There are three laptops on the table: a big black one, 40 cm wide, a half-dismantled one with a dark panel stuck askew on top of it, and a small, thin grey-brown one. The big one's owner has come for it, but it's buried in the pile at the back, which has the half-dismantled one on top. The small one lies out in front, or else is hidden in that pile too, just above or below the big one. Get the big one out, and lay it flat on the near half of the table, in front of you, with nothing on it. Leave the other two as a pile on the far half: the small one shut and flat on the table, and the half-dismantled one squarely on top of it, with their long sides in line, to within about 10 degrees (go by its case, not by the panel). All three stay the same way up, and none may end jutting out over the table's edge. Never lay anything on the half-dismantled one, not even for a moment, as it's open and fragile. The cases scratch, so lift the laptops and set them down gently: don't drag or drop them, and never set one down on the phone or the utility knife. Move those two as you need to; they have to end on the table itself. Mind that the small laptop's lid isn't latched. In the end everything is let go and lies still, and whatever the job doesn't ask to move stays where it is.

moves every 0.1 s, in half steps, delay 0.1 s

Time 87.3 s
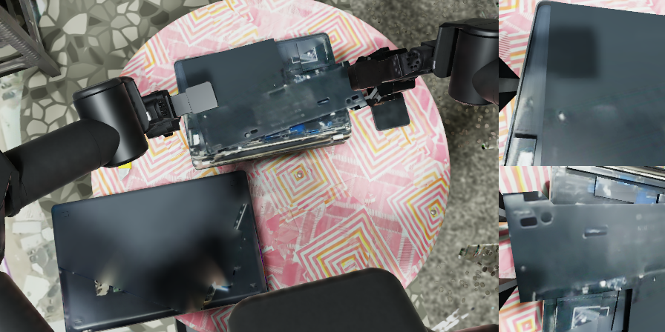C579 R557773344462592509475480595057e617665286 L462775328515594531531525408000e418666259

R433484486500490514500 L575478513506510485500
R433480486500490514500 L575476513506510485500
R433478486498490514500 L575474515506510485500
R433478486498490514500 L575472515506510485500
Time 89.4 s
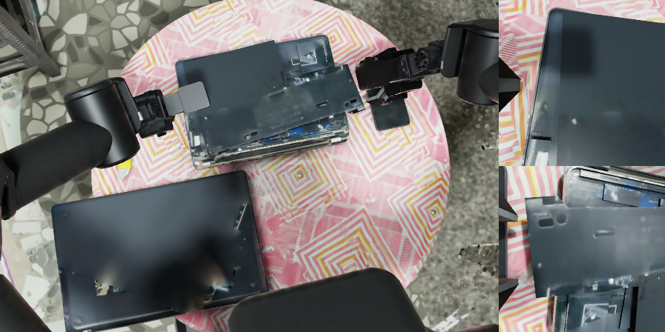C579 R561773344461592509475480595057e618665285 L459774328516594531531525408000e416665257

R471420454492506497500 L472410466504500498500
R447450421490506499507 L449446436
R435482400486508498507 L438480412504502498500
R433500387484508496510 L431500399
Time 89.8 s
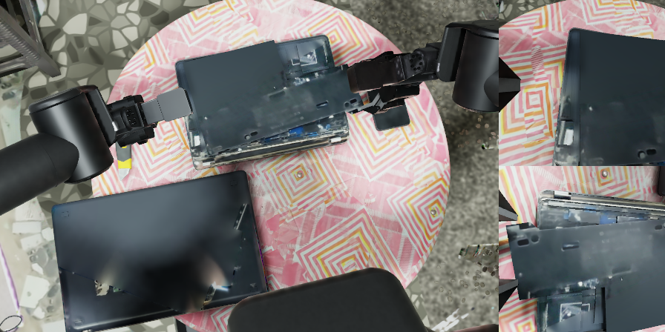C579 R555761333464593505480487597060e624658283 L451761319516593533531527409000e405656247

R432500391484508496506 L433500402502500498500
R430500391484508496509 L435500404504500498500
R432500391484510496506 L433500402
R430500389484508496509 L433500400502498498500
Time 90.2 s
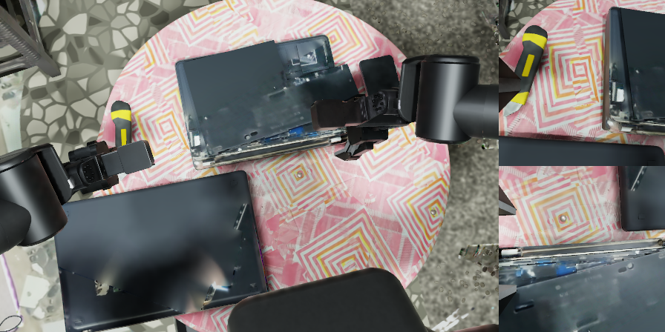C579 R541762311467594498489498599070e621659285 L436762299517592535530529409000e394654226

R432502389484508496506 L433498403504498498500
R432502389484508496509 L435500402
R434502392482508496506 L435500404504498498500
R432502391482510496509 L435500404
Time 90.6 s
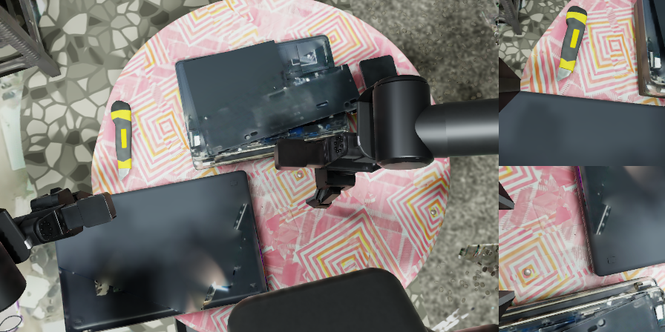C579 R528762289470595490497510599080e612666288 L422762279517591537530531410000e390654199

R432502391484510496506 L433500403504498496500
R434504392484508496509 L427502403
R436504392482510496506 L423504402502496500500
R448518411486508496506 L439518422
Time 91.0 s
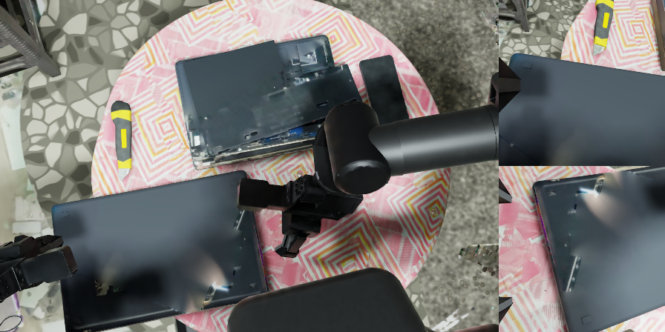C579 R514762267472594481505521598089e600677290 L409762259519590540530533411000e396654175

R460532431490506497500 L453534440502498500500
R482540464494504497500 L477538469
R498540484 L491540487
R502524498 L502520500
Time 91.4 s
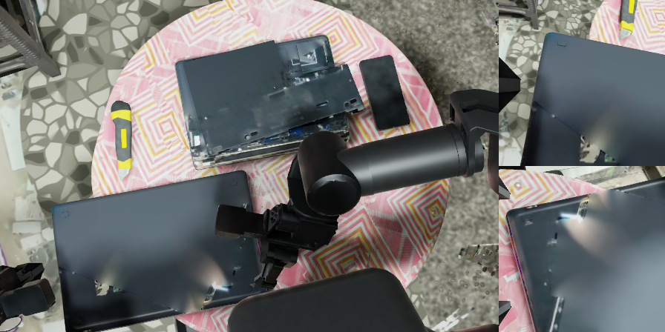C579 R507768256473593477509526596093e592685288 L401768249519589542531535412000e398654171

R501508494 L500506500
hold
L502500504
L502498504
L500498504
L500498504
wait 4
Le489482521
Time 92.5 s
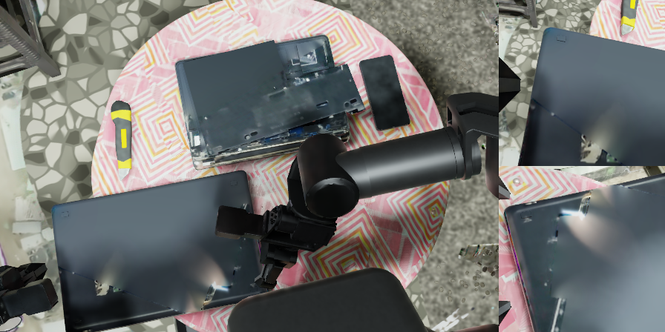C579 R507770255473593477509526596093e592686287 L401770249519589541531534411000e396654173

Le481470538
L503504492
L503504492
L501500508
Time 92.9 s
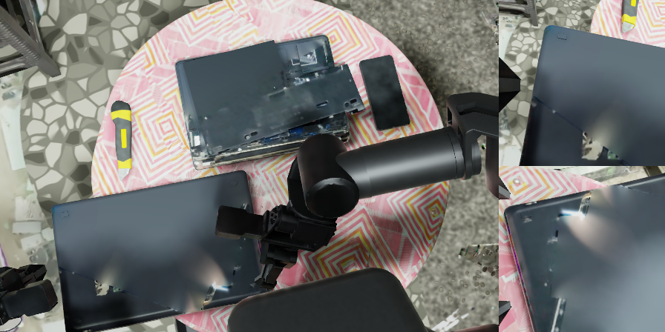C579 R507770255473593477509526596093e592686287 L401770248519589540531534411000e395651177

L503498510
L501500506
hold
hold
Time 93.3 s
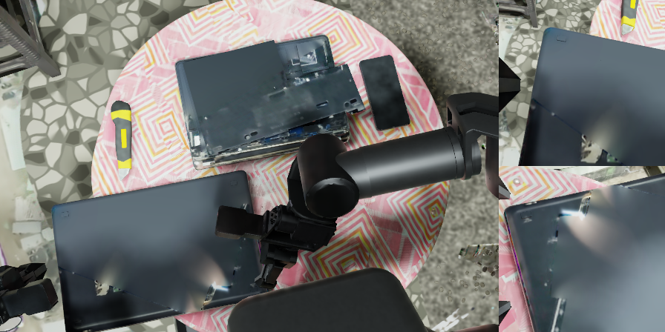C579 R507770255473593477509526596093e592686287 L401770249519589541531534411000e394650177

hold
hold
R502530502 L500526500
R502558504500498500500 L500552498498498502500
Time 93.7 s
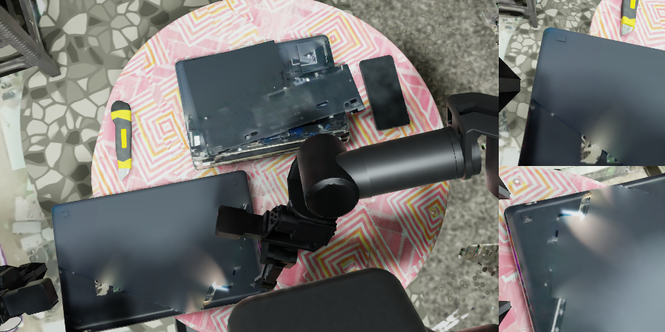C579 R507771256473593477509526596093e592687287 L401770249519589542531535412000e394651179

R506564501 L503562490
R504544498 L501544490
R502530498 L503532492
R498526500 L503528494
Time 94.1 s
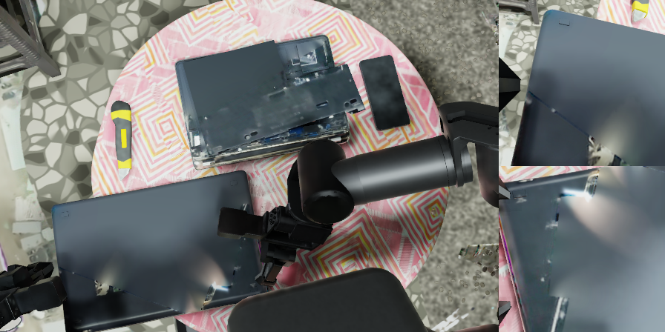C579 R508782256473593477509526596093e590690285 L401780249518589541532534412000e392654188

R494520499 L508522497
R490514497 L512516497
R486502496 L518506500
R486496496498498502500 L520500500500502496500
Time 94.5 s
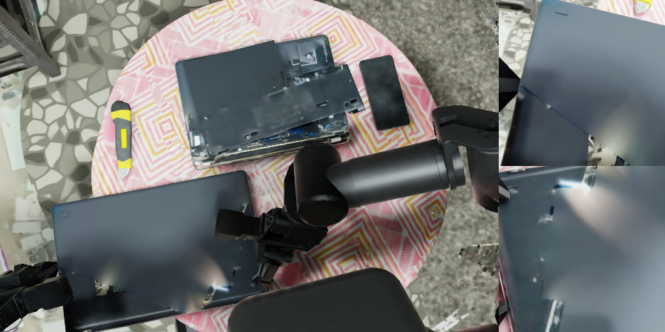C579 R506785256473593477509526596093e588691285 L402784249517590541532534412000e391656192

R486494496 L520498500
R484492498 L524498501
R480490498501500506500 L530496504501502494500
R478488497499500508500 L534494504501504492500
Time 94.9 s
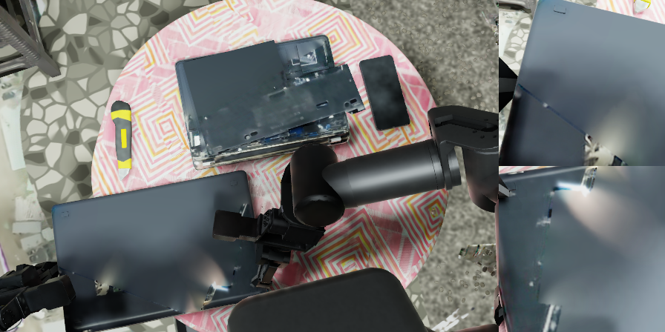C579 R506785255474594476508527596096e587691285 L403784249517590541532535412000e391656192

R474484497499500508500 L539494507501506490500
R474484497499500506500 L539494507501506490500
R474486497499500506500 L540494505501506490500
R474486497499500508500 L538494504501504492500
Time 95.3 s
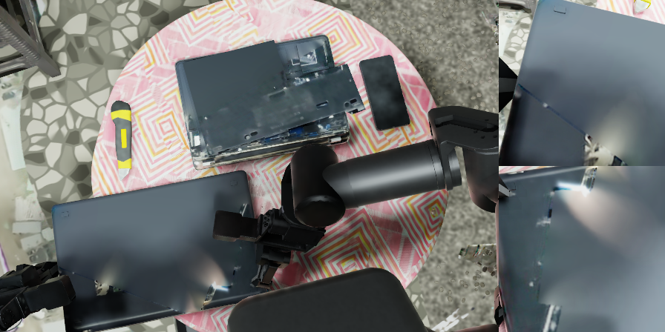C579 R506785255474594476508527596096e587691284 L403784249517590541532534412000e391656192

R474484497499500508500 L538494504501504492500
R474484497499500508500 L539494507501506490500
R474484497499500508500 L539494507501506490500
R474484497499500508500 L538494504501506490500
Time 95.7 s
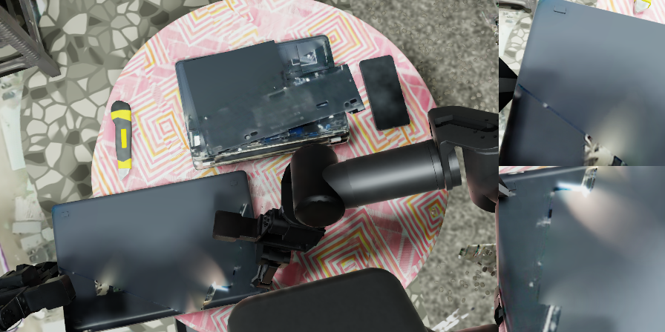C579 R506785255474593476508527596096e587691284 L403784249517590541532534412000e391656192

R474484497499500508500 L538494504501504492500
R474486497499500506500 L540494505501504492500
R474486497499500506500 L539494507501504490500
R474484497499500508500 L538494506501506490500
